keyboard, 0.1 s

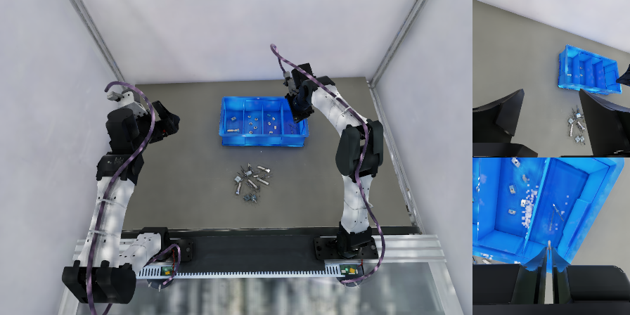R 197 838 615, -10 92 38, 95 -2 30, 5. L -250 651 480, 13 37 92, 92 -39 3, 84. Camera 952, -4 88 47, 100 4 0

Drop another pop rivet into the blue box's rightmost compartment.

R> f9 w1 x5
